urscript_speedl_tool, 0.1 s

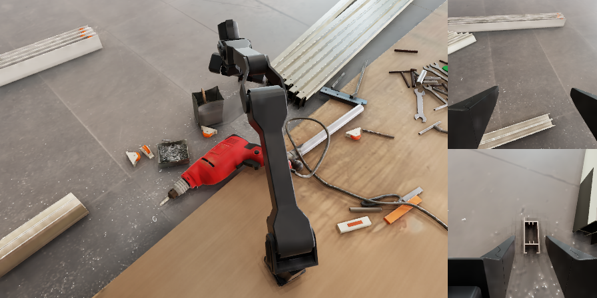R 60 636 788, 21 76 61, 94 1 -33, 36. L -445 356 262, -34 64 69, 89 -1 46, 86. Camera 651, 0 81 59, 100 0 0

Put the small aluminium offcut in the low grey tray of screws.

speedl(in_tool([0.003, 0.001, 0.031, 0.00, 0.00, 0.00]), a=5) # right
rq_move(147) # right
speedl(in_tool([0.000, 0.000, 0.000, 0.00, 0.00, 0.00]), a=5) # left
rq_move(0) # left
